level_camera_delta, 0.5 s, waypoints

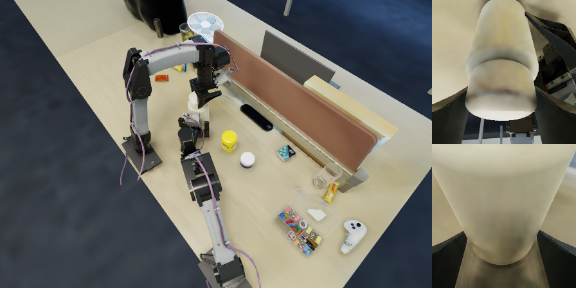R -91 835 615, 19 6 98, 98 -2 -19, 86. L -84 708 643, -2 100 0, 37 1 -93, 72. Camera 877, -1 86 51, 100 1 0

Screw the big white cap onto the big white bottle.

R501504499499500500489 L500501499499516500459
